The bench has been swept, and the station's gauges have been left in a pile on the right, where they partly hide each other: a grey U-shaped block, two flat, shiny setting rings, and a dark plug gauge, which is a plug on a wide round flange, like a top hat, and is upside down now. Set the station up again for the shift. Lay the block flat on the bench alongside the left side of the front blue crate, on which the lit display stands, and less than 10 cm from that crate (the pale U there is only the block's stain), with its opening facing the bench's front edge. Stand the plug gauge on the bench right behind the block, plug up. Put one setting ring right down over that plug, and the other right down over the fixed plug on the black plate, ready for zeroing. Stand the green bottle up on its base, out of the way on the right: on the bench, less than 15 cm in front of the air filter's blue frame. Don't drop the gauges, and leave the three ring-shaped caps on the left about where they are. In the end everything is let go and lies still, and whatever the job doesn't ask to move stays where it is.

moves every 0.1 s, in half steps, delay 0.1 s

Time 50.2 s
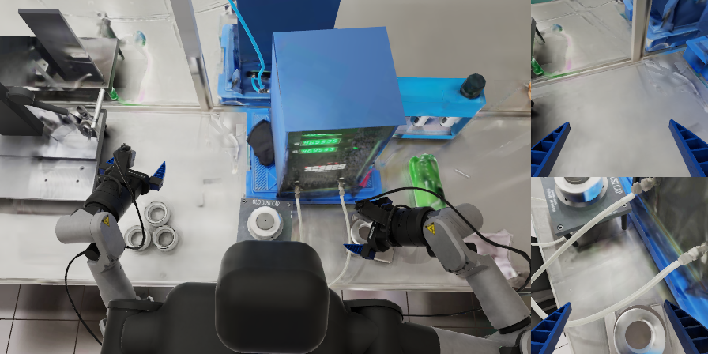C569 R561779318447583520540503592099e617714242 L419772364524554581596500472102e421770257

R582556497497512488500
R556538494497510492500
R528522494498504496500
R511512491
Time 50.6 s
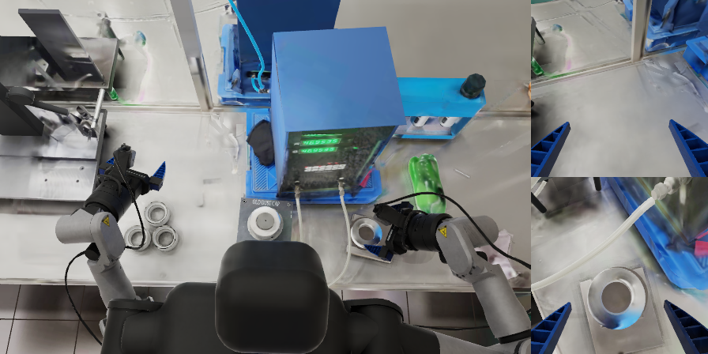C569 R575788319455586525547499588099e616716238 L419772364524554581596500472102e421770257

R503506492
R501506492
R501506492
R501506492
R501506492
R501506492
R501506492
R502504496
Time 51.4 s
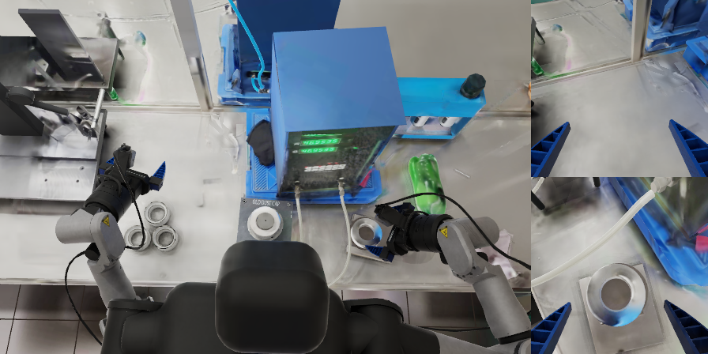C569 R576788318455586524547500588099e616716238 L419772364524554581596500472102e421770257

R502502496e502490502
hold
hold
hold
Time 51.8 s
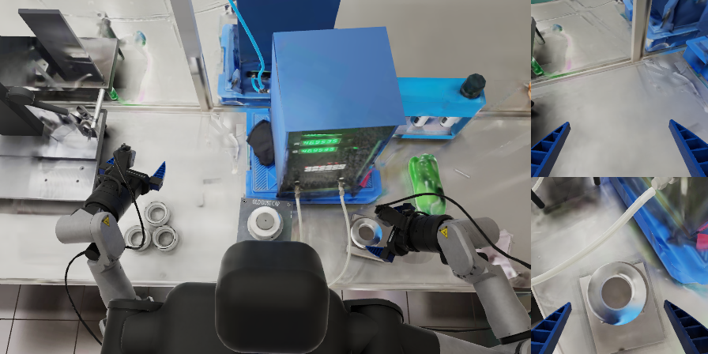C569 R576789318455586524547500588099e617715238 L419772364524554581596500472102e421770257

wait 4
R496510502
R494520502
R490538505
R486550507498500498500
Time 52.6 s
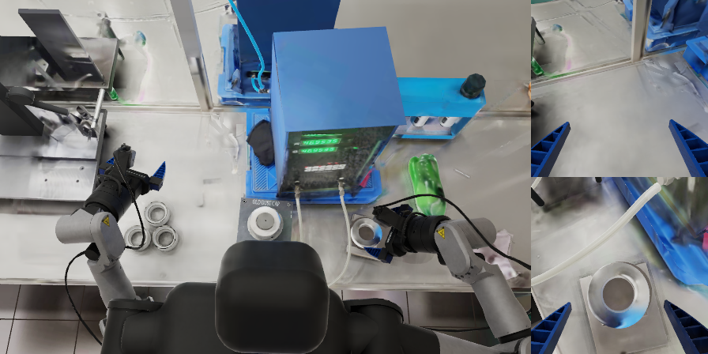C569 R575792318456586524547500588099e616716239 L419772364524554581596500472102e421770257

R484550507
R485542509
R488532507
R492522505
